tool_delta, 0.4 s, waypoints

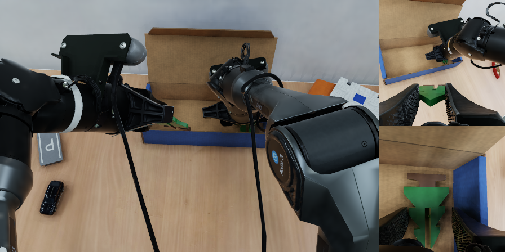R 127 629 447, 27 90 33, 96 -27 -5, 52. L -56 409 305, 53 70 49, 85 -37 -38, 31. Camera 655, 0 83 56, 100 0 0

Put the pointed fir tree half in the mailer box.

R499510446501500502501 L496503511498497485469
